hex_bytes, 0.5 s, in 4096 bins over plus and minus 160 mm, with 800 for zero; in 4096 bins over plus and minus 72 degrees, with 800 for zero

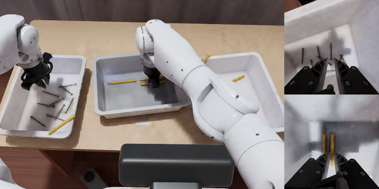R 35 815 542, 0 100 4, 13 4 -99, 7. L -331 769 496, 0 100 0, 35 0 94, 15. Camera 835, 0 86 51, 100 0 0

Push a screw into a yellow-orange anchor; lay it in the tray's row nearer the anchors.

8027FD84C800800800FFF800800800800800800CC5
